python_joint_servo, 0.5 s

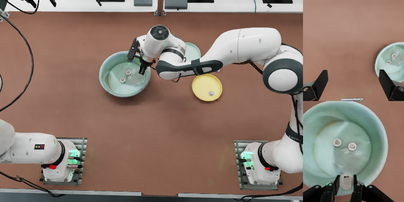R joints 20 47 43 -87 -38 136 0, 452 101 140, 10 25 -96, 95 -30 2, 32. L joints 2 8 0 -88 -3 97 0, 612 523 417, 3 -5 -100, 1 -100 5, 89. Camera -55 37 1038, 33 1 -94, 1 -100 -1
right.servo_j([0.345, 0.824, 0.747, -1.522, -0.656, 2.374, 0.003])
right.gripper.move(0.032)
left.servo_j([0.030, 0.138, 0.004, -1.541, -0.050, 1.697, 0.006])
left.gripper.move(0.089)

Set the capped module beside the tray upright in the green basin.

right.servo_j([0.532, 1.191, 0.701, -1.078, -0.665, 2.304, -0.247])
right.gripper.move(0.020)
